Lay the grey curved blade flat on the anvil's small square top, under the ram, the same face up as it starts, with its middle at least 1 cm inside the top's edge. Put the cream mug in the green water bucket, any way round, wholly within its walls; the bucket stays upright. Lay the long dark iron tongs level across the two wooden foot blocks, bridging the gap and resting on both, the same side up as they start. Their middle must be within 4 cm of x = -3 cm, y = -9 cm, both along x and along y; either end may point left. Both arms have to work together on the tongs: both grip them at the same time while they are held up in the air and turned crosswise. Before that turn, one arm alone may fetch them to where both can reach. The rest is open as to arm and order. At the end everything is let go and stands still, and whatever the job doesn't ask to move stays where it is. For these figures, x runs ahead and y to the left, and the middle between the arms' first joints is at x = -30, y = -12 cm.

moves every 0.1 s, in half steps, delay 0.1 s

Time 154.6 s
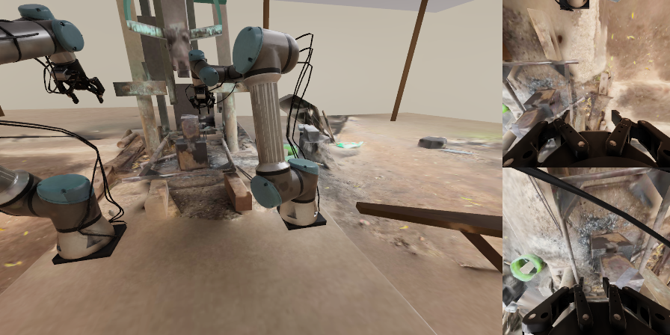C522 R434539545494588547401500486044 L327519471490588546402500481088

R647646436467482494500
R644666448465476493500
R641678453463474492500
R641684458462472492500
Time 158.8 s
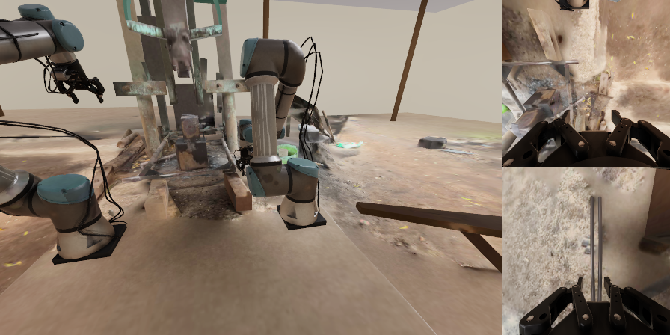C522 R493627522500600501411500454050 L327519471490588546402500481088

hold
R500500500500500500464
R500500500500500500475
R500500500500500500475
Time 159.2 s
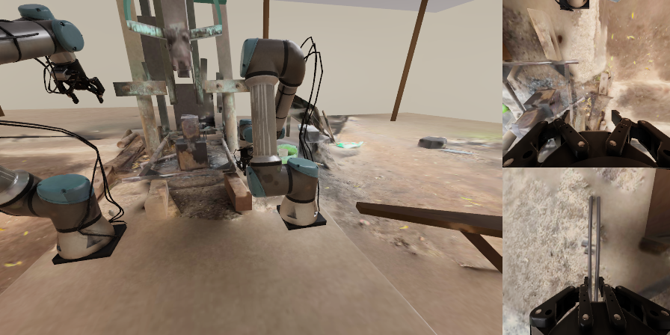C522 R493627522500600501411500454025 L327519471490588546402500481088

R500500500500500500475
R499488497 L512506499500500500465
R498478495 L523510498500498500465
R495446488 L556528495500498500465
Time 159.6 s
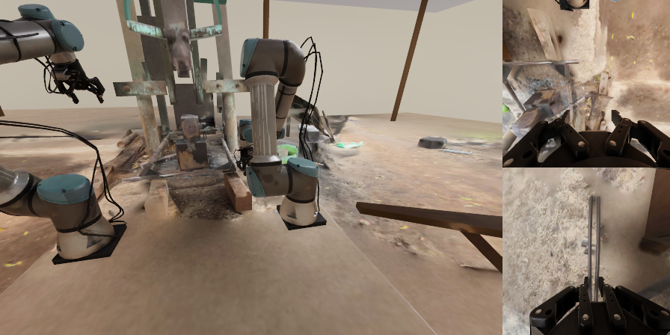C522 R493627522500600500411500454025 L328519471490588546402500481088

R490416484 L587542493500496500490
R485378477 L626560491502494501481
R479348471 L654574489502492501500
R467336463 L675584489502490501500
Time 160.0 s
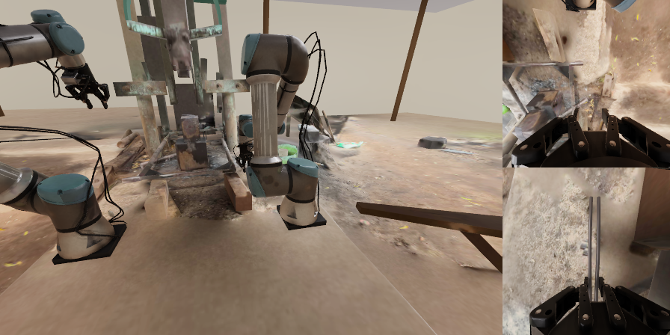C522 R492618520500600500411500454025 L337523471490588546402500479053

R458332458 L686588488502490501500
R436348454500502500490 L692592486502490501500
R418364449 L696592486504490500500
R392392444500504500490 L697592484504490500500
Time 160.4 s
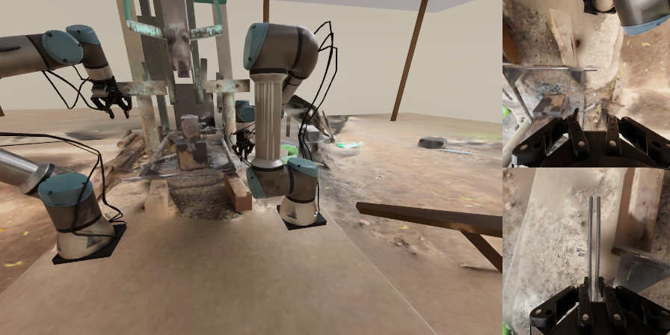C522 R487600515500600500411500454025 L359534469488588545403500475053

R370414442 L698594483504490500500
R345440438502506501490 L700594483504490502500
R326460435502506501490 L700594483502490501500
R312476433502508501490 L700596483502490501500
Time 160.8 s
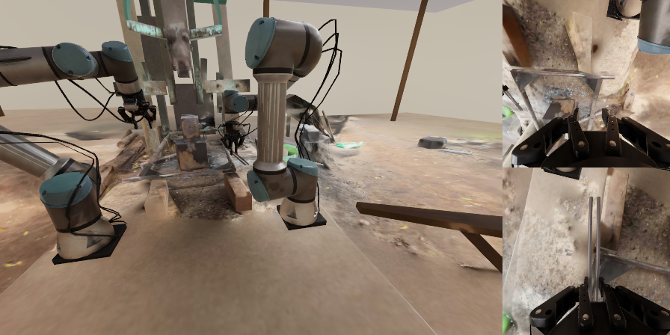C522 R473589508500600500410500456025 L383545468486588546404500471053

R305484429500508500490 L700596483502490501500
R310490432500508500490 L700596483502490501500
R320492434500506500490 L700596483502490501500
R344494445 L690592485502492501500
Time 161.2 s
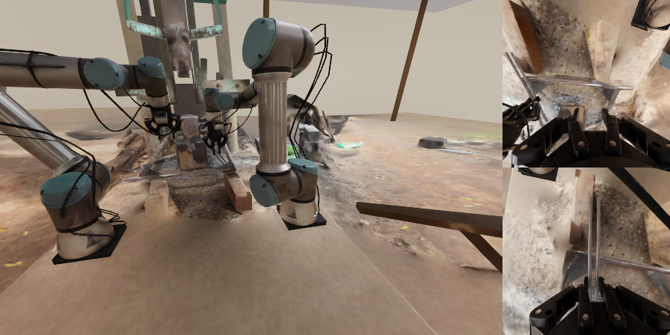C522 R450587500500600500409500459025 L407556466483587546406500467053

R365494451500504500490 L680586487502492501500
R399496464 L655574487502492501500
R423496474 L634564488502494501500
R452496484 L603548492
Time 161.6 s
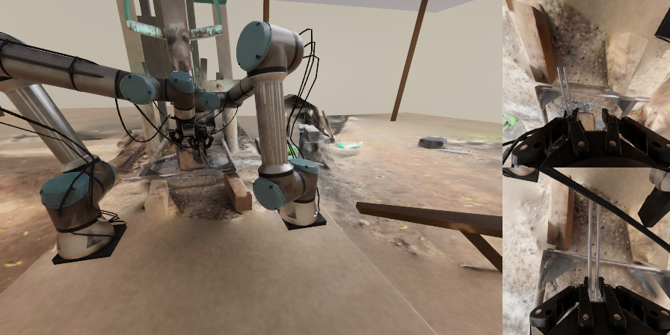C522 R433586494500600500408500461025 L429567465481587546407499463053

R471496492 L577536495
R484496496 L549522496
R492496498 L530512498
R496496500 L516506499
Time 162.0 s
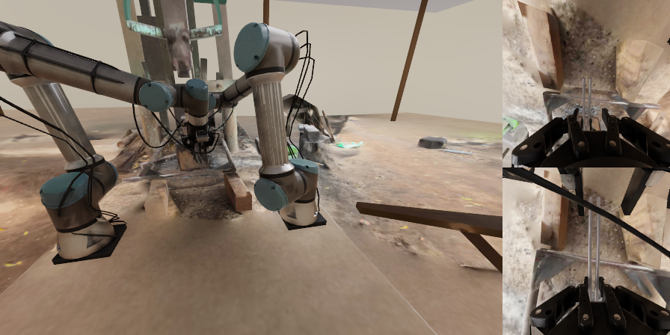C522 R429586493500600500408500461025 L439572464480587546408499462053

L509502500
L504502500
hold
hold
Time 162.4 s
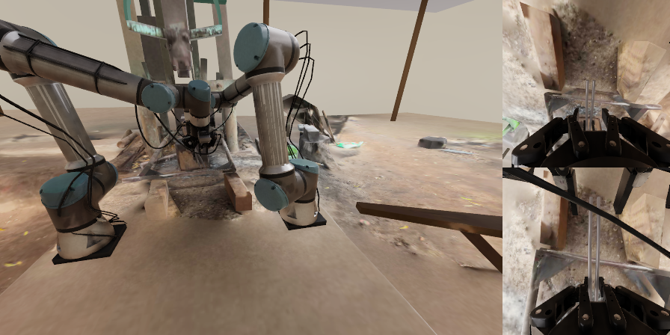C522 R428586493500600500408500461025 L440572464480587546408499462053

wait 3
L499510497
L499522497
L497546496
L496568495
L496572495
L496570498
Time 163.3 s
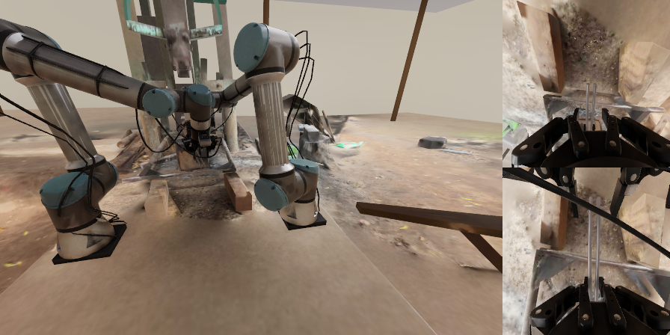C522 R428586493500600500408500461025 L441577464481587546408500462053

L496554498
L496542498
L498528499
L498516499
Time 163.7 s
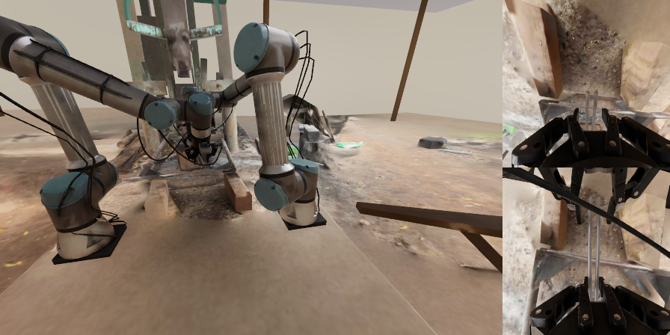C522 R429586493500600500408500461025 L441583463481587546408500462053

L498510499500498500460
L497504501500498500460
L497502501500498500460
hold
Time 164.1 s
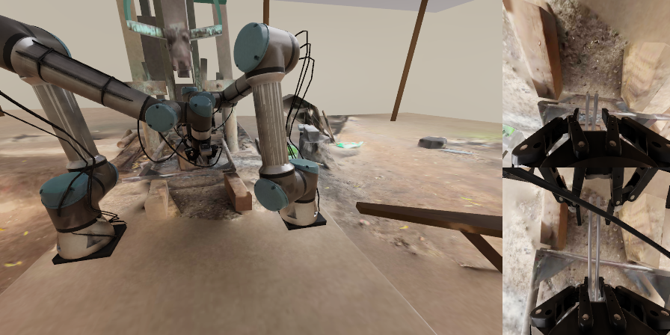C522 R429586493500600500408500461025 L441585463481587546408500462045

L497502501500500500464
L497500501500500500476
L497500501500500500476
L498500499500500500476
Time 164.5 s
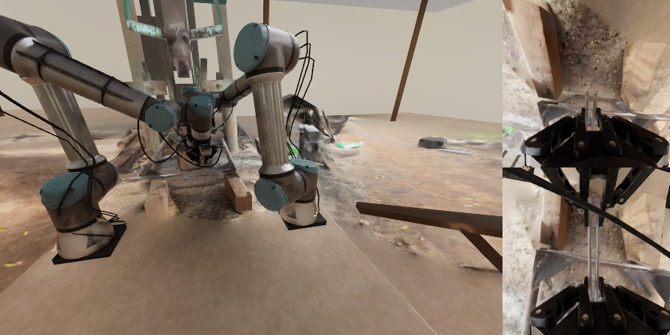C522 R429586493500600500408500461025 L441585463481587546408500461025

R501502498500504500490 L495500497500504500490
R502502496500508500490 L492500494500506500490
R503504490500516500490 L485502486500516500490
R506506485500524500490 L480502478500524500490
R508506480500538500490 L466504469500538500490
R511508474500548500490 L457506462500548500490
